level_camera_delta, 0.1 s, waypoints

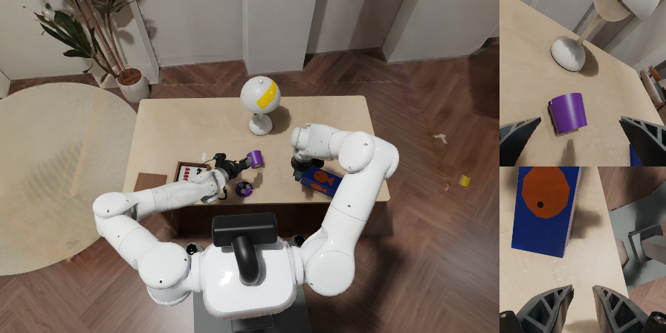R 196 1117 564, 1 100 0, -27 0 -96, 26. L -36 1116 623, 50 50 71, 79 -61 -13, 78. Camera 1251, 0 88 47, 100 0 0

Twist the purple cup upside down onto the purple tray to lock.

R501499501500500500499 L532525510509478527501
